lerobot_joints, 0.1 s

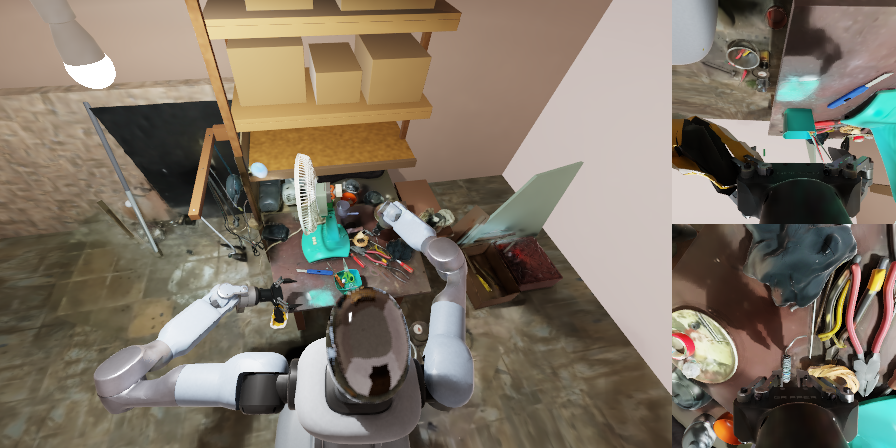R joints 28 72 -89 40 -114 33 34, 755 -166 51, 36 16 -92, -79 57 -21, 21. L joints 51 -7 8 -106 126 10 -44, 377 181 140, 26 -87 -42, 96 29 1, 103. Camera -117 61 1216, 62 -2 -78, -1 -100 2
{"right_j1.pos": 28.2, "right_j2.pos": 72.4, "right_j3.pos": -89.1, "right_j4.pos": 39.7, "right_j5.pos": -114.2, "right_j6.pos": 33.5, "right_j7.pos": 33.6, "right_grip.pos": 20, "left_j1.pos": 50.9, "left_j2.pos": -7.0, "left_j3.pos": 8.2, "left_j4.pos": -105.7, "left_j5.pos": 125.9, "left_j6.pos": 10.3, "left_j7.pos": -44.2, "left_grip.pos": 99}

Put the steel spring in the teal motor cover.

{"right_j1.pos": 26.8, "right_j2.pos": 73.0, "right_j3.pos": -88.3, "right_j4.pos": 38.1, "right_j5.pos": -113.5, "right_j6.pos": 32.8, "right_j7.pos": 32.3, "right_grip.pos": 20, "left_j1.pos": 50.9, "left_j2.pos": -7.0, "left_j3.pos": 8.2, "left_j4.pos": -105.7, "left_j5.pos": 125.9, "left_j6.pos": 10.3, "left_j7.pos": -44.2, "left_grip.pos": 100}
